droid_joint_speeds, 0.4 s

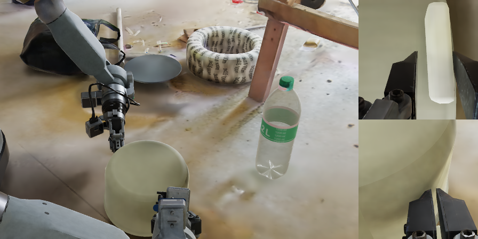R joints -43 66 3 41 6 29 -66, 441 -102 81, 16 88 -44, 98 -18 1, 5. L joints 38 -64 43 -23 103 -35 -78, 321 89 57, 3 -97 -23, -8 22 -97, 23. Camera 359 -701 721, 12 81 -57, 99 -14 0

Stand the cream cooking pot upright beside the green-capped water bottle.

[0.00, 0.00, 0.00, 0.00, 0.00, 0.00, 0.00, 0.95, 0.01, 0.01, 0.00, -0.01, -0.01, 0.01, 0.00, 0.79]
